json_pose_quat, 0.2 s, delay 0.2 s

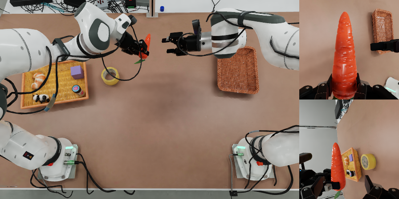R 481 -49 297, 16 92 -36, -8 -35 -93, 80. L 446 56 282, -1 -63 -78, -20 -76 61, 42. Camera -71 22 1042, 34 1 -94, 0 -100 -1
{"right": {"position": [0.481, -0.049, 0.297], "rotation": [0.564, -0.821, 0.077, -0.046], "gripper": 0.080}, "left": {"position": [0.446, 0.056, 0.282], "rotation": [0.330, 0.938, -0.098, 0.030], "gripper": 0.042}}

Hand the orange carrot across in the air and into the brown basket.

{"right": {"position": [0.488, -0.027, 0.295], "rotation": [0.585, -0.805, 0.078, -0.055]}, "left": {"position": [0.457, 0.044, 0.268], "rotation": [0.327, 0.942, -0.074, 0.029], "gripper": 0.003}}
